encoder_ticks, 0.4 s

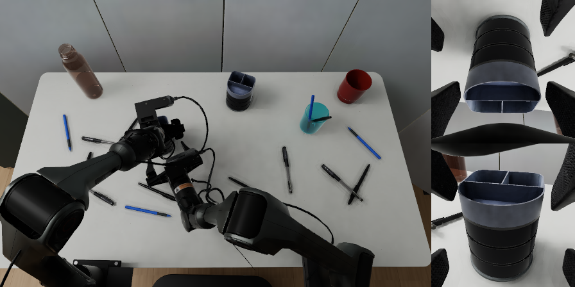R joints 71 144 -70 51 -61 -17, 336 123 56, 89 38 -25, 40 -92 0, 99. L joints -31 107 -59 47 32 -84, 385 151 96, 52 12 -85, -23 97 0, 98. Camera 11 -8 863, 40 -1 -92, -3 -100 0
2855,3685,1253,2629,1352,1850,99,1699,3260,1375,2587,2410,1087,98

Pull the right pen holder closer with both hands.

2837,3482,1476,2549,1466,1971,99,1694,3251,1387,2593,2408,1078,99
